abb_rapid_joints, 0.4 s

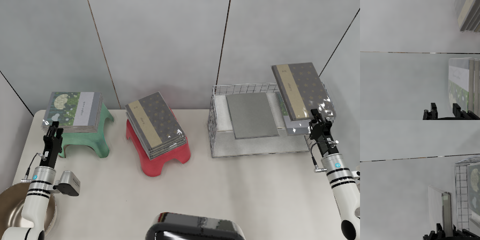R joints 1 66 -132 -84 75 -44 86, 478 -398 335, 99 12 5, 4 3 -100, 14. L joints 12 -100 101 85 -26 19 82, 468 376 273, 100 -1 -1, -1 0 -100, 34. Camera -2 3 1048, 54 -1 -84, -1 -100 0
T_ROB_R: MoveAbsJ [0.7,66.3,-132.5,-84.4,74.6,-43.5,85.8], vmax, fine, tool0;
T_ROB_R: g_MoveTo 14.5;
T_ROB_L: MoveAbsJ [12.1,-100.3,101.3,85.0,-26.4,19.0,81.7], vmax, fine, tool0;
T_ROB_L: g_MoveTo 34.1;

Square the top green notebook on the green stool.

T_ROB_R: MoveAbsJ [13.7,82.1,-141.9,-84.4,87.6,-47.7,65.8], vmax, fine, tool0;
T_ROB_R: g_MoveTo 0.0;
T_ROB_L: g_MoveTo 35.4;
